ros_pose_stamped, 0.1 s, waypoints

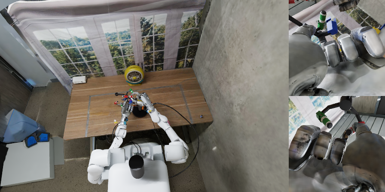R 491 35 376, 24 97 7, -70 22 -67, 13, tips -33 -154 235, -33 -176 236, -11 -149 138, 8 -150 135, 27 -154 126. L 509 76 318, 40 -35 84, 76 -38 -52, 4, tips -47 160 228, -48 173 229, -27 152 133, -6 155 129, 17 164 122. Camera -182 -35 1406, 55 -3 -84, -7 -100 -1
right_pose: {position: {x: 0.4908, y: 0.0354, z: 0.3764}, orientation: {x: -0.585, y: 0.347, z: 0.213, w: 0.701}}
right_gripper: {position: 0.0134}
right_thumb: {thumb_x: -0.0330, thumb_y: -0.1539, thumb_z: 0.2351}
right_index: {index_x: -0.0328, index_y: -0.1756, index_z: 0.2358}
right_middle: {middle_x: -0.0111, middle_y: -0.1487, middle_z: 0.1380}
right_ring: {ring_x: 0.0084, ring_y: -0.1498, ring_z: 0.1352}
right_little: {little_x: 0.0275, little_y: -0.1544, little_z: 0.1261}
left_pose: {position: {x: 0.5094, y: 0.0762, z: 0.3175}, orientation: {x: -0.088, y: 0.264, z: -0.827, w: 0.489}}
left_gripper: {position: 0.0044}
left_thumb: {thumb_x: -0.0471, thumb_y: 0.1603, thumb_z: 0.2276}
left_index: {index_x: -0.0476, index_y: 0.1735, index_z: 0.2290}
left_middle: {middle_x: -0.0265, middle_y: 0.1518, middle_z: 0.1332}
left_ring: {ring_x: -0.0057, ring_y: 0.1551, ring_z: 0.1290}
left_little: {little_x: 0.0167, little_y: 0.1637, little_z: 0.1219}

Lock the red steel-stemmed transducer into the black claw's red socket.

right_pose: {position: {x: 0.4889, y: 0.0441, z: 0.3790}, orientation: {x: -0.586, y: 0.348, z: 0.215, w: 0.700}}
right_gripper: {position: 0.0000}
right_ring: {ring_x: 0.0084, ring_y: -0.1497, ring_z: 0.1353}
left_pose: {position: {x: 0.5095, y: 0.0765, z: 0.3179}, orientation: {x: -0.088, y: 0.265, z: -0.827, w: 0.489}}
left_gripper: {position: 0.0000}
left_thumb: {thumb_x: -0.0472, thumb_y: 0.1601, thumb_z: 0.2277}
left_index: {index_x: -0.0476, index_y: 0.1736, index_z: 0.2290}
left_ring: {ring_x: -0.0057, ring_y: 0.1552, ring_z: 0.1290}
